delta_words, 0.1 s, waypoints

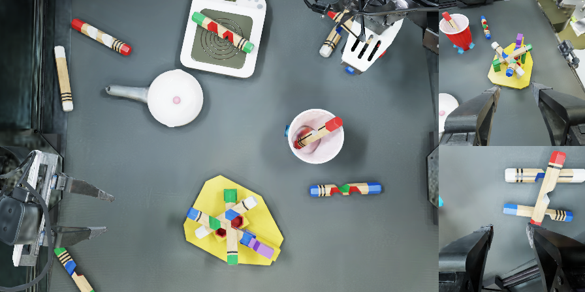R 211 747 232, -6 100 1, 52 2 85, 38. L -205 604 -58, 83 53 -16, -19 0 -98, 35. Camera 863, -5 100 7, 100 6 0

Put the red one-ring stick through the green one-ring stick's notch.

R right 21 down 13 away 33 cw 7 tipright 2 open 1 L up 1 tipaway 0 open 1
